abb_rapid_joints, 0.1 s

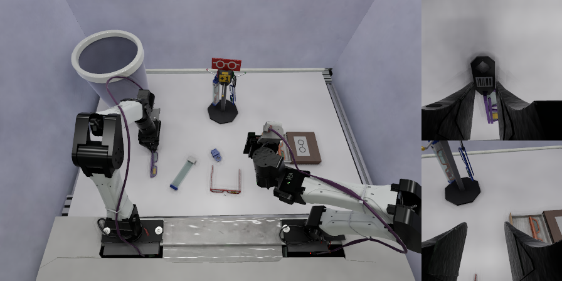R joints 60 66 30 21 61 16, 274 -118 194, 99 -3 -14, -3 -100 -3, 49. L joints -5 112 71 -43 0 -4, 333 278 14, 10 -1 -99, -1 -100 1, 25. Camera -112 42 851, 49 0 -87, -1 -100 0
T_ROB_R: MoveAbsJ [60.0,66.3,30.5,20.6,60.7,16.0], vmax, fine, tool0;
T_ROB_R: g_MoveTo 49.2;
T_ROB_L: MoveAbsJ [-4.7,112.5,71.3,-43.1,0.1,-3.9], vmax, fine, tool0;
T_ROB_L: g_MoveTo 25.0;

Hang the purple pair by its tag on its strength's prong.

T_ROB_R: g_MoveTo 50.1;
T_ROB_L: MoveAbsJ [-5.3,109.8,74.3,-48.0,0.4,-4.5], vmax, fine, tool0;
T_ROB_L: g_MoveTo 0.0;
